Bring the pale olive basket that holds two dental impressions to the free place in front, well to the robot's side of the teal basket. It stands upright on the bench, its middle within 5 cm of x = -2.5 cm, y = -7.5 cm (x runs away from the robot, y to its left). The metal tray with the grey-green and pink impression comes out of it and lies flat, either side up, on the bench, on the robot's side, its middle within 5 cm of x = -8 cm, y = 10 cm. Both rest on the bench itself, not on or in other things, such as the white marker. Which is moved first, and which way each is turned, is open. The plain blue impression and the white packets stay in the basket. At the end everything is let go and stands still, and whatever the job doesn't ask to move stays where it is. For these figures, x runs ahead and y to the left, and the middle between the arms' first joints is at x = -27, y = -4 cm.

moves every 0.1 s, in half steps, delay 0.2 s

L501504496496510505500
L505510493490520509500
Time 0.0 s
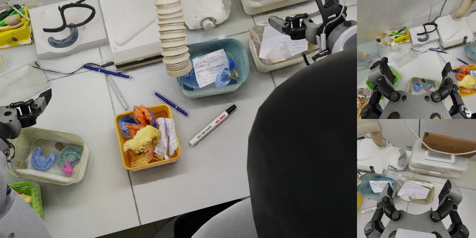C578 R558690350466557575591499542121e604685236 L419686306501558581600501499121e463680198

L504514491487526512490
L505514491486530514490e412472466
L504514489485530516488e401462462
L505522482483532517493
L508520486483532515490
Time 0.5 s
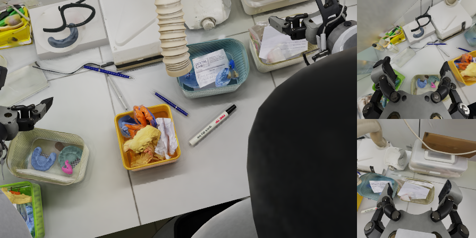C578 R558690350466557575591499542121e604685236 L421688304511565575597509478111e451677195

L504516489483532515493e421452489
L504514489485532516490e415442487
L501518485483532517493
L507518488483532515491
L504514491485530516494e441446509
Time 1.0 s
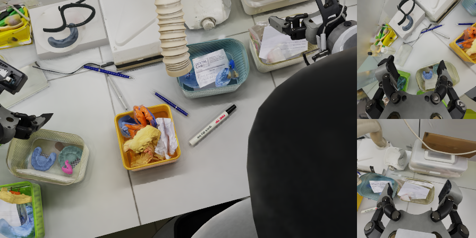C578 R558690350466557575591499542121e604685236 L423692300521578559585516449097e432666191

L504514489485530516490e439438509
L501516485483532517493
L505516487483532515490
L504514491486532514493e442418523
L504514491486532514490e432388525
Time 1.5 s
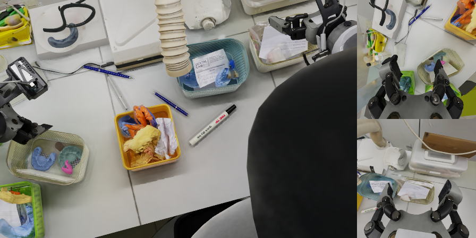C578 R558690350466557575591499542121e604685236 L425697297525588541564517425084e419653195

L494516483482530519493
L498516484482530519491
L498512489485532518493
L494510487485534518490e480390559
L493512484484536520493e489390567
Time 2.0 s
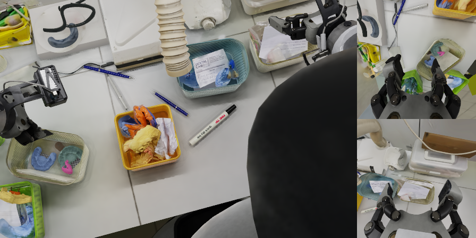C578 R558690350466557575591499542121e604685236 L428701295523595522538512408070e407630203

L490512481481538521491e500388577
L490512481481540523493e512390586
L488512482480540524490e522398588
L484508485482536523493e527416579
L487502495491520513500
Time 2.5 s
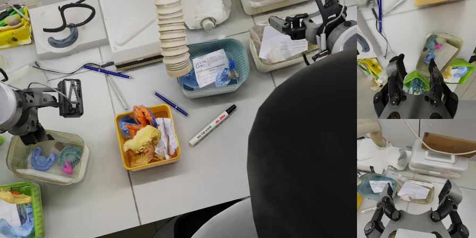C578 R558690350466557575591499542121e604685236 L430705291516599504510503401056e406610218

L495504496494516510493
L501510492489522511494
L507508494490522509500e529468548
L500506496492518510500
L498506495492516510500
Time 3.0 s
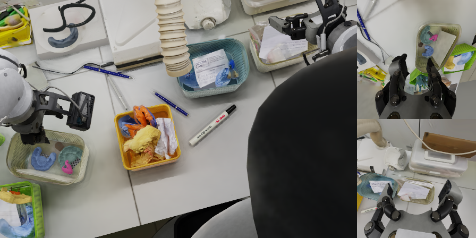C578 R558690350466557575591499542121e604685236 L430707289504600492488493401046e411599231

L500504496496510505500
hold
Le506492507
Le506492507
hold
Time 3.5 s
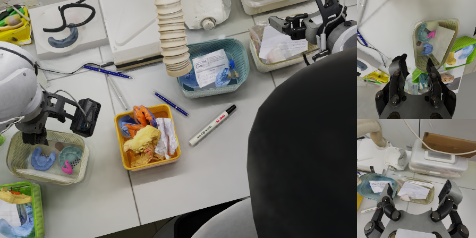C578 R558690350466557575591499542121e604685236 L429708288498599488480488403046e414596236

hold
hold
L500522500498498499500
L499544502498494499500
L498556499497494501494
L497556497499494502494e524512539
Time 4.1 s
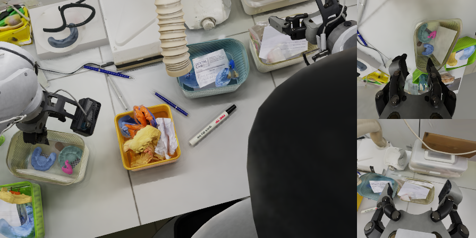C578 R558690350466557575591499542121e604685236 L429711288498599488481488403046e416596238

L499550497500496500490e528504539
L493542495497500501493
L494524498499500502462
L499510497499500502465
L500500500500500500478
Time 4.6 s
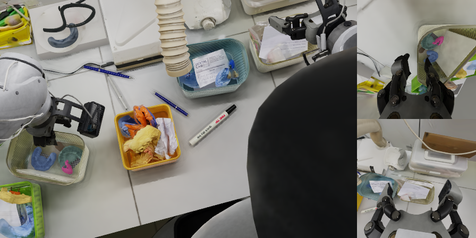C578 R558690350466557575591499542121e604685236 L429722288498599488484488402029e420600245

hold
hold
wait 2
L500482500
L500462500
L502442505e510448497
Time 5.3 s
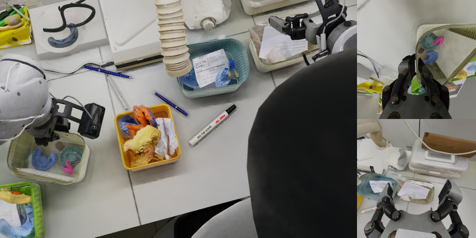C578 R558690350466557575591499542121e604685236 L429723288498599487484487402002e420599246

L503436508e517440500
L509436514
L516438515
L513462511
L503486508e512482507
